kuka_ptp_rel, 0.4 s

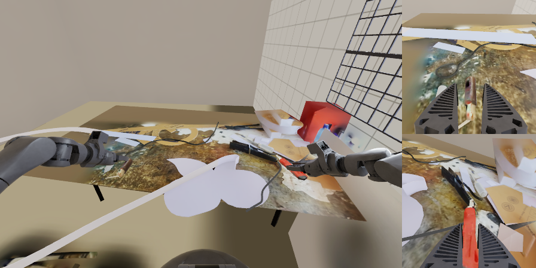R joints -69 -64 -3 -95 41 -38 22, 489 -420 67, 72 22 -66, 40 -91 14, 34. L joints 62 58 2 -100 -66 53 9, 510 423 90, 74 -5 -67, -7 -100 0, 59. Base. Camera -119 26 599, 86 0 -50, 0 -100 1

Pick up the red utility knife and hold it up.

R: PTP_REL {A1 10.99, A2 6.56, A3 -19.13, A4 -3.51, A5 -19.00, A6 19.22, A7 8.35}
R: GRIP(0.0)
L: GRIP(60.3)
